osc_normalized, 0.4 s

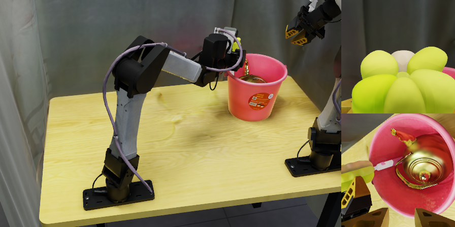R 281 -294 301, 44 46 -77, -31 -73 -61, 19. L 343 -122 237, 76 -64 -14, -63 -77 7, 50. Camera -731 306 852, 78 -16 -61, -20 -98 0

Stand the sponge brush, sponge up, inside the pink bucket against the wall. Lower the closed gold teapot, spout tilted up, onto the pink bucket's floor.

[0.000, 0.000, 0.000, 0.000, 0.000, 0.000, 0.58, 0.001, 0.002, -0.004, 0.000, 0.000, -0.015, -0.75]
